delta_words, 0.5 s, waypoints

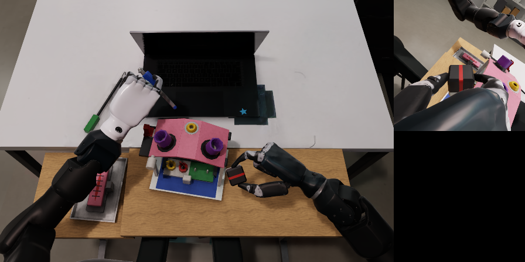R 90 666 243, -90 40 -15, -33 -42 84, 35, tips 10 90 163, 11 146 178, -5 101 117, -19 108 113, -38 117 110. L -112 632 469, 10 39 92, 77 -62 18, 19, tips 11 105 157, 11 151 161, 26 112 111, 34 109 111, 57 108 108. Camera 880, 0 88 47, 100 0 0

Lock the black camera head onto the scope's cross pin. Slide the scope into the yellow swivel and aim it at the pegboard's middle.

R left 39 up 35 near 38 tipnear 6 ccw 8 tipleft 20 close 35t500500500r500500500 L right 30 up 36 near 56 tipaway 14 cw 16 tipleft 6 close 19i500500500
